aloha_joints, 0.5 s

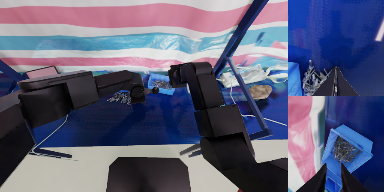R joints -24 0 11 -82 -103 -74 -3, 622 -104 101, 51 20 -84, -84 -12 -53, 25. L joints 48 -15 -85 59 43 -28 -63, 535 67 13, 0 2 -100, -99 -16 0, 2. Torso joints 20. Base. Camera 216 24 623, 50 1 -87, 1 -100 -1
[0.844, -0.263, -1.478, 1.035, 0.743, -0.485, -1.097, 0.02, -0.427, -0.001, 0.184, -1.429, -1.805, -1.284, -0.050, 0.25, 0.020, 0.000, 0.000, 0.000]

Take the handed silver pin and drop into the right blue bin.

[0.838, -0.279, -1.404, 1.098, 0.863, -0.389, -1.182, 0.00, -0.176, 0.184, 0.332, -1.733, -1.821, -1.091, 0.093, 0.26, 0.020, 0.000, 0.000, 0.003]
